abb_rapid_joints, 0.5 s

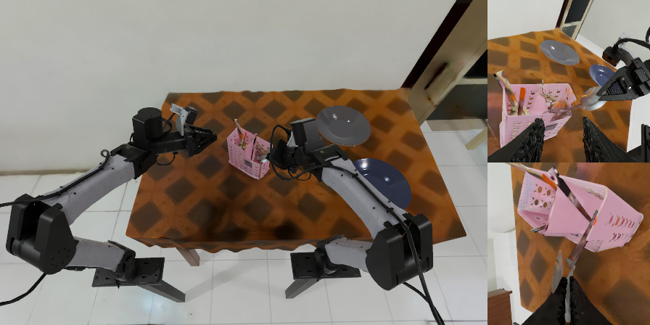R joints 20 68 54 -32 -19 47, 298 -145 198, 50 52 -70, -15 -74 -66, 5. L joints -25 79 56 3 39 -10, 326 36 277, 38 -88 -27, -80 -46 39, 33. Camera -167 -47 870, 55 -2 -83, -3 -100 0
T_ROB_R: MoveAbsJ [19.6,68.5,53.8,-32.2,-19.1,46.8], vmax, fine, tool0;
T_ROB_R: g_MoveTo 5.1;
T_ROB_L: MoveAbsJ [-25.4,79.5,56.3,3.0,38.9,-10.4], vmax, fine, tool0;
T_ROB_L: g_MoveTo 32.9;

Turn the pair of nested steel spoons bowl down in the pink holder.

T_ROB_R: MoveAbsJ [28.0,66.5,75.0,-56.1,-7.3,49.3], vmax, fine, tool0;
T_ROB_R: g_MoveTo 0.0;
T_ROB_L: MoveAbsJ [-26.5,87.1,75.8,-18.9,43.2,-25.9], vmax, fine, tool0;
T_ROB_L: g_MoveTo 33.3;
